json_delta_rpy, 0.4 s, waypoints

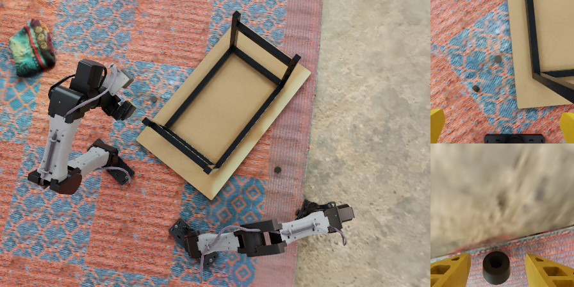R 350 -439 21, -5 14 -99, -96 -26 1, 47. L 195 262 297, 46 -2 -89, -2 -100 2, 94. Camera 147 -187 1366, 13 12 -98, 69 -73 0

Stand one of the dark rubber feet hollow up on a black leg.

{"right": {"position": {"x": -2.7, "y": 5.7, "z": -4.0}, "rotation": {"roll": 1.3, "pitch": 0.1, "yaw": -0.2}, "grip": 0.40}, "left": {"position": {"x": 0.1, "y": 0.0, "z": 0.1}}}
